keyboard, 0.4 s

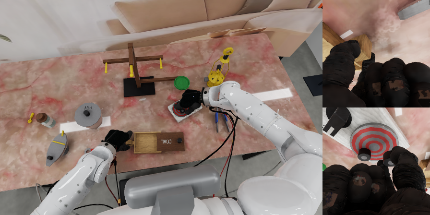R 99 845 361, -28 86 -42, 78 -5 -63, 20, tips 15 -128 197, 10 -163 196, 8 -122 130, 21 -121 123, 31 -118 111. L -160 889 217, 51 86 -5, -13 14 98, 21, tips -4 125 187, -7 163 190, -1 122 125, 9 123 120, 18 125 100. Camera 914, 0 91 41, 100 0 0

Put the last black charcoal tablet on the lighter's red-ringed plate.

R> d5 f22 w6 x20 L> x21
